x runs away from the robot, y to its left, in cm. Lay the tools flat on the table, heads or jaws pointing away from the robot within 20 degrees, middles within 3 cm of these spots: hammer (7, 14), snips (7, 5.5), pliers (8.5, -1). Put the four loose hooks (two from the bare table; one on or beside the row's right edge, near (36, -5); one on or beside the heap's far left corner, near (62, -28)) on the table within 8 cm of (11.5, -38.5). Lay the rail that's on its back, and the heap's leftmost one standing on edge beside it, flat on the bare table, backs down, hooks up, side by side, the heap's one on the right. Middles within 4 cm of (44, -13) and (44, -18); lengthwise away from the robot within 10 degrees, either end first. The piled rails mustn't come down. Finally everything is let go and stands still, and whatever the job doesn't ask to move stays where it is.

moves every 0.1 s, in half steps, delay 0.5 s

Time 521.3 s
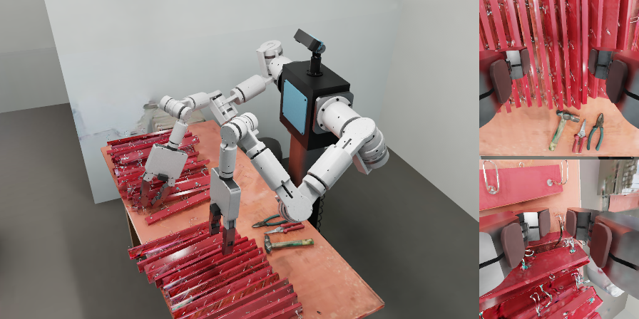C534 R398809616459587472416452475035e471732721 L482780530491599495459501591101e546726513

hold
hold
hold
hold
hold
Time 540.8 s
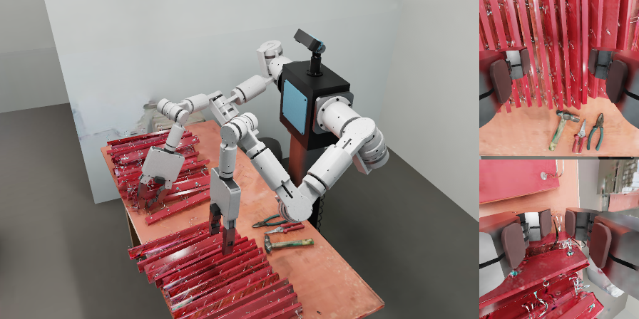C534 R394812616459587472416452475029e472732719 L482780530491599495459501591101e546726513

hold
hold
hold
hold
hold
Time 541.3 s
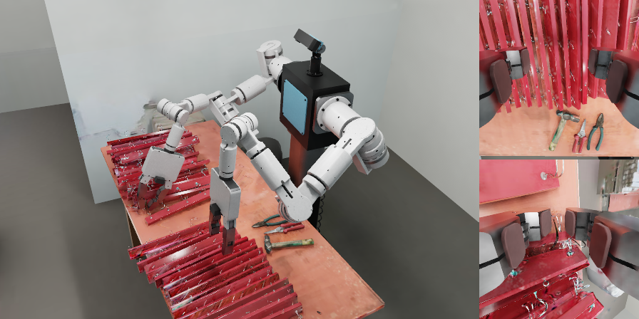C534 R394812616459587472416452475031e472732719 L482780530491599495459501591101e546726513

hold
hold
hold
hold
hold
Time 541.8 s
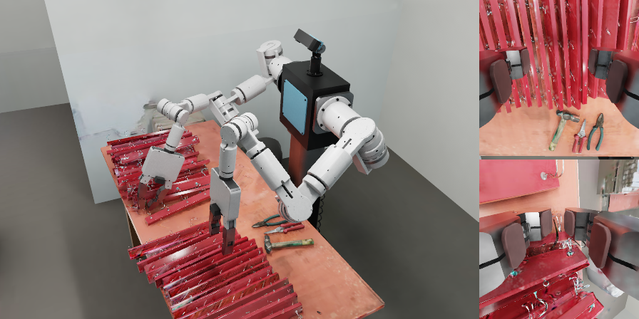C534 R394812616459587472416452475030e472732719 L482780530491599495459501591101e546726513

R500500500500500500496
R500500500500500500494
hold
hold
hold
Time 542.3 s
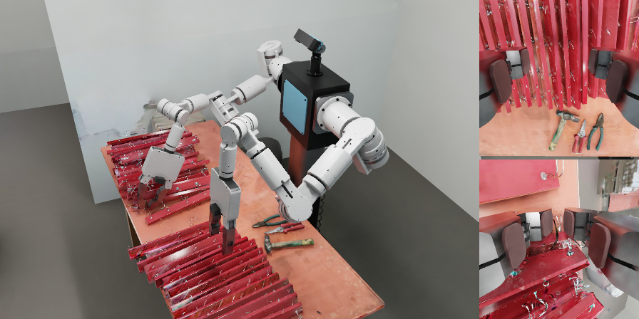C534 R394812616459587472416452475029e472732719 L482780530491599495459501591101e546726513

hold
hold
hold
hold
hold
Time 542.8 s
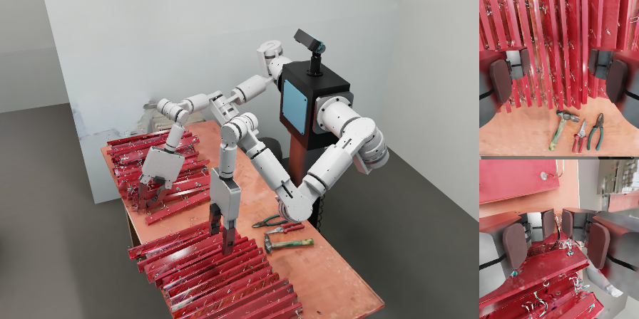C534 R394812616459587472416452475022e472732719 L482780530491599495459501591101e546726513

hold
hold
hold
hold
hold
hold
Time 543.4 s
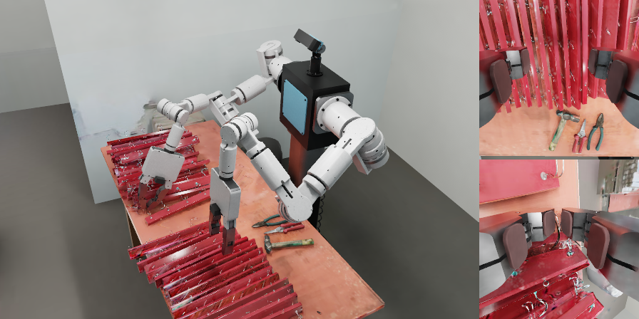C534 R394812616459587472416452475022e472732719 L482780530491599495459501591101e546726513

hold
hold
hold
hold
R500500500500500500494
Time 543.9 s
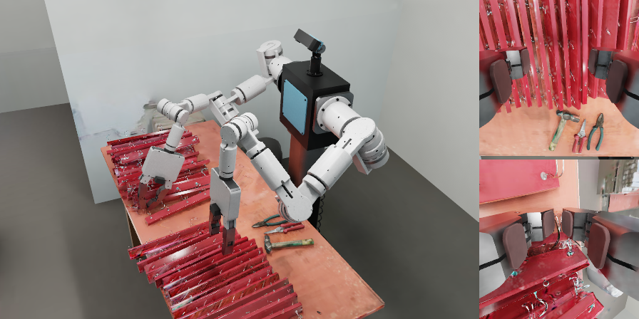C534 R394812616459587472416452475022e472732719 L482780530491599495459501591101e546726513

R500500500500500500493
hold
hold
hold
hold
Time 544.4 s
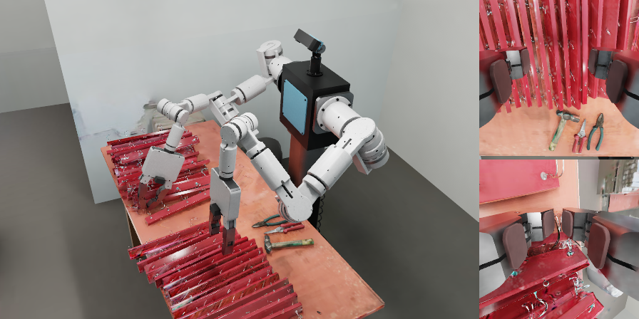C534 R394812616459587472416452475020e472732719 L482780530491599495459501591101e546726513

hold
hold
hold
hold
hold
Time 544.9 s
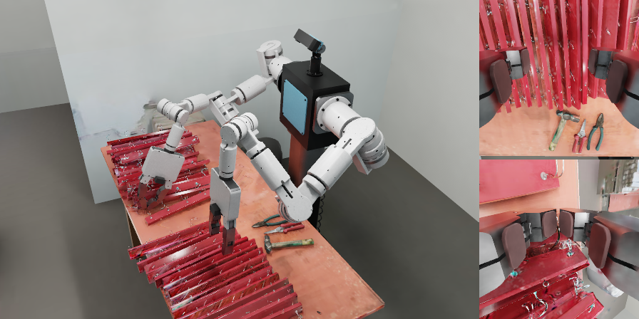C534 R394812616459587472416452475015e472732719 L482780530491599495459501591101e546726513

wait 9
R500496500
R501496498
R503494499
R503494497
R503494499
R503496497
R500498500
hold
hold
hold
R504492499
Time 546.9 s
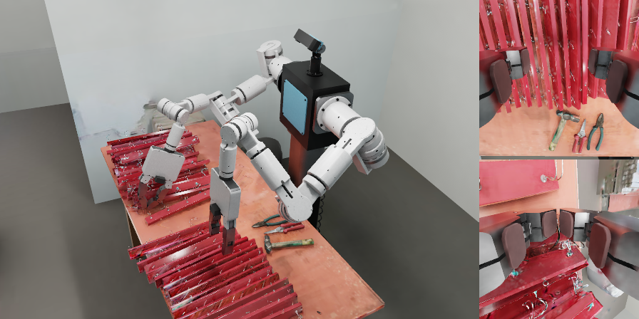C534 R395811616459587472416452476015e472732719 L482780530491599495459501591101e546726513

R508484496
R508478495
R511476493
R513478492
R511476493
R513474494
R513478492
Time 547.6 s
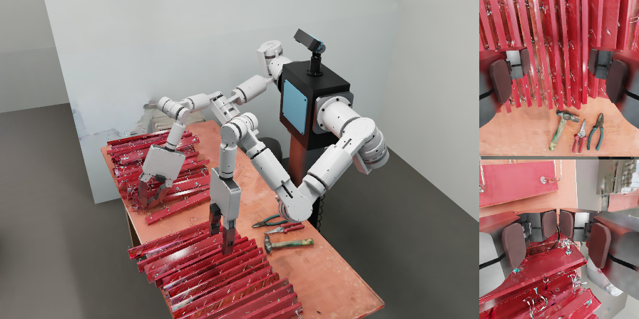C534 R395809616459587472416452476015e473732718 L482780530491599495459501591101e546726513

R506488496
R503496497
hold
hold
hold
